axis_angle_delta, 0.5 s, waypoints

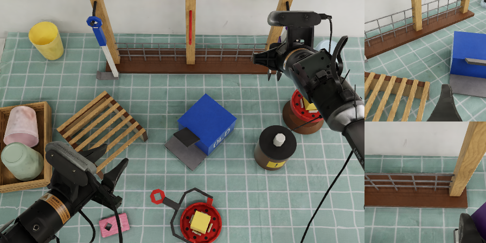R 463 -192 196, 68 -1 -73, 1 -100 1, 26. L 221 144 203, 75 -51 -42, -56 -83 0, 44. Camera -4 -1 862, 41 2 -91, 2 -100 -2

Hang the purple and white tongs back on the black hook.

right position: 0.8 -0.2 -1.2; rotation: 0.22 -0.74 -0.63 0.5; gripper: 1.4
left position: 0.0 0.0 0.0; gripper: 4.4
